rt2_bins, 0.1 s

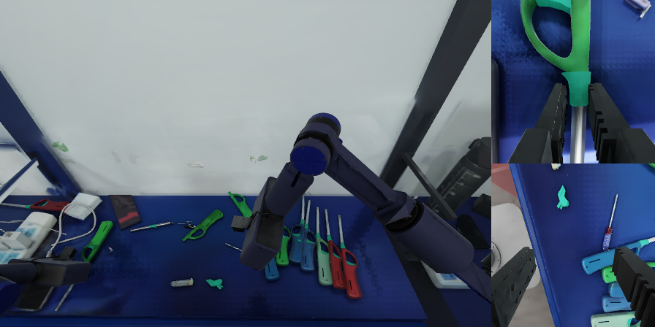R 556 -5 217, 8 28 -96, 97 -24 1, 48. L 596 482 21, 47 -6 -88, -11 -99 0, 12. Base. Camera 295 0 693, 74 1 -67, 0 -100 -1

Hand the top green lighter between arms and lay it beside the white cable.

0 128 128 128 128 128 128 106 128 128 128 128 127 128 255 128 128 128
